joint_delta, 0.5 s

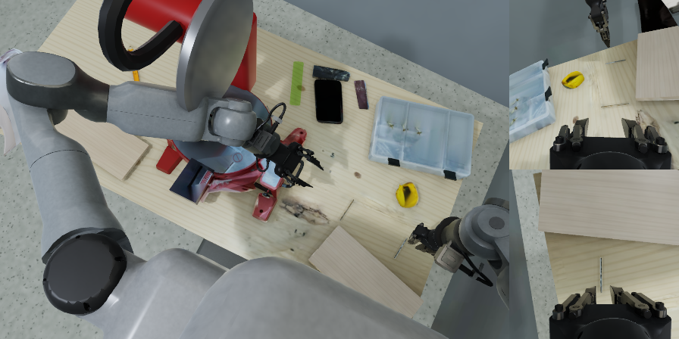R joints 31 14 -84 114 -23 35 -67, 352 -316 81, 0 0 -100, 17 99 0, 23. L joints 162 37 -101 -111 -36 8 23, 387 -13 138, 10 -76 -64, -95 11 -29, 51. Camera 100 19 1022, 25 13 -96, 44 -90 0

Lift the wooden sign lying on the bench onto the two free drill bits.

R500500500500500500500501 L484746587607297667536501
